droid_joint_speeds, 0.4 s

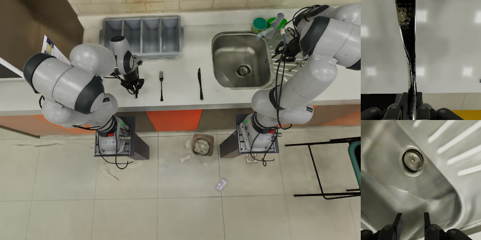R joints -18 5 -12 -142 32 128 -13, 385 -553 111, 1 46 -89, -67 -66 -34, 32. L joints 18 -18 -49 -167 -35 132 0, 205 279 84, -34 -5 -94, 2 -100 5, 16. Camera -291 13 1241, 26 1 -96, -2 -100 -1

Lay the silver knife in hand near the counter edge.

[0.00, 0.09, -0.09, 0.07, -0.29, 0.28, 0.34, 0.65, 0.35, 0.85, -0.16, -0.02, 0.85, 0.76, -0.61, 0.99]
